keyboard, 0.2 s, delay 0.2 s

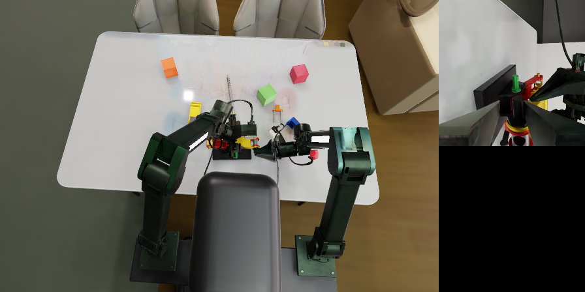R 140 884 287, -95 31 -2, -31 -95 6, 29. L 79 863 328, 60 80 0, 0 0 100, 45. Camera 949, -1 94 34, 100 1 0

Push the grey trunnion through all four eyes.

R> x1 L> x45
